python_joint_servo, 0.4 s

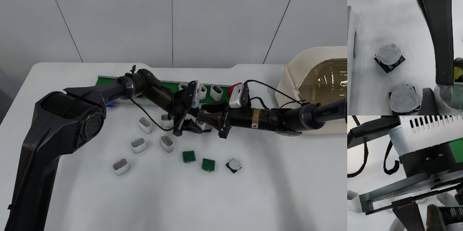R joints 9 118 -51 -70 -63 36, 375 -59 146, 32 92 -24, 90 -37 -21, 38. L joints -25 137 -99 -60 61 111, 373 -51 91, -17 -75 -63, -98 21 2, 47. Camera -13 33 677, 58 0 -82, -1 -100 0
right.servo_j([0.154, 2.061, -0.897, -1.225, -1.108, 0.635])
right.gripper.move(0.038)
left.servo_j([-0.436, 2.396, -1.732, -1.039, 1.059, 1.938])
left.gripper.move(0.047)

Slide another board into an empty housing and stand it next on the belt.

right.servo_j([0.167, 2.075, -0.851, -1.139, -1.109, 0.405])
right.gripper.move(0.000)
left.gripper.move(0.002)
